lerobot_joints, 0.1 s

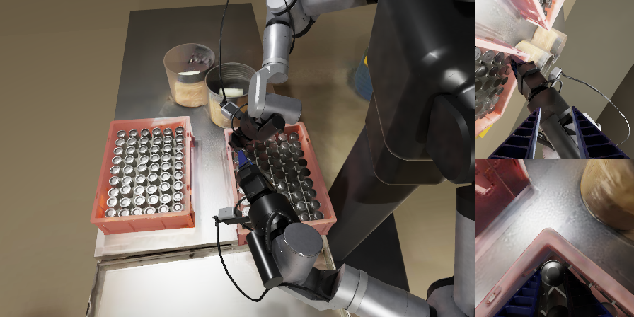R joints -70 -31 92 -98 -38 84 42, 359 -126 88, 40 -30 -87, -59 -81 1, 30. L joints 6 40 -11 -115 106 45 51, 320 63 272, 42 -87 -25, 50 -1 87, 44. Camera 296 468 860, 6 -57 -82, -99 -10 0
{"right_j1.pos": -70.2, "right_j2.pos": -31.0, "right_j3.pos": 92.0, "right_j4.pos": -97.5, "right_j5.pos": -38.5, "right_j6.pos": 84.1, "right_j7.pos": 42.5, "right_grip.pos": 29, "left_j1.pos": 5.6, "left_j2.pos": 39.8, "left_j3.pos": -10.7, "left_j4.pos": -115.2, "left_j5.pos": 106.1, "left_j6.pos": 45.5, "left_j7.pos": 51.0, "left_grip.pos": 42}

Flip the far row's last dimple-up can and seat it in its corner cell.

{"right_j1.pos": -72.7, "right_j2.pos": -33.3, "right_j3.pos": 89.8, "right_j4.pos": -102.7, "right_j5.pos": -41.1, "right_j6.pos": 87.5, "right_j7.pos": 42.8, "right_grip.pos": 0, "left_j1.pos": 5.6, "left_j2.pos": 39.8, "left_j3.pos": -10.7, "left_j4.pos": -115.2, "left_j5.pos": 106.1, "left_j6.pos": 45.5, "left_j7.pos": 51.0, "left_grip.pos": 43}
